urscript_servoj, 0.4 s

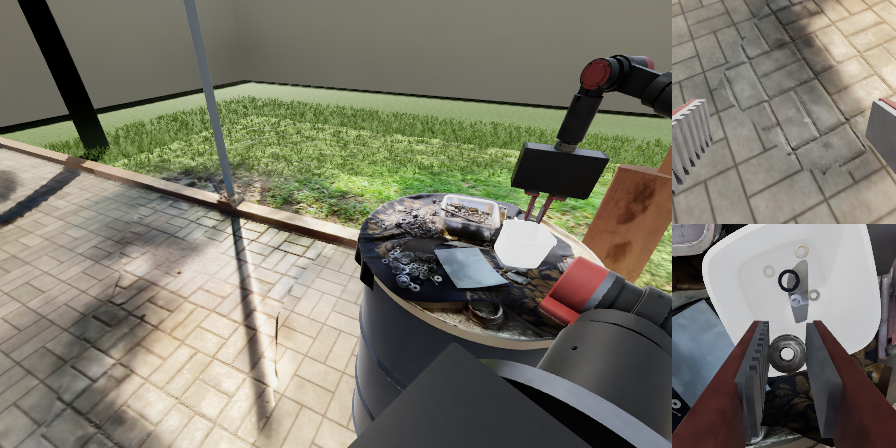R joints 94 33 -98 -67 121 99 40, 239 -745 129, 0 0 -100, -90 -43 0, 16. L joints -89 -97 87 -56 36 7 -27, 548 406 -423, 74 3 -67, 1 -100 -3, 70. Torso joints 506. Base. Head -40 33. Camera 91 -31 483, 64 -53 -56, -63 -77 1
servoj([1.6383, 0.5707, -1.7109, -1.1635, 2.1194, 1.7343, 0.7015]) # right
rq_move(195) # right
servoj([-1.5453, -1.6972, 1.5241, -0.9723, 0.6260, 0.1238, -0.4747]) # left
rq_move(0) # left
set_torso([0.506])
set_base([0.000, 0.000, 0.0000])
set_head([-0.6985, 0.5767])

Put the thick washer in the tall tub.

servoj([1.6494, 0.5457, -1.7307, -1.1900, 2.1085, 1.7140, 0.7081]) # right
rq_move(255) # right
set_base([0.000, 0.000, 0.0003])
set_head([-0.6963, 0.5749])
